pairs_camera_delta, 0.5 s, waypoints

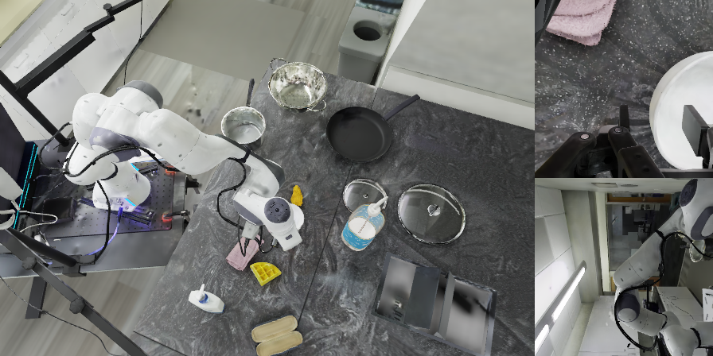R 48 186 1277, 6 30 95, 31 -91 27, 46. Camera 1291, -2 -45 -89

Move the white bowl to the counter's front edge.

position x=+9 y=+9 z=+21 rotation rx=+0.1 ry=+0.4 rz=-0.4 grip=+1
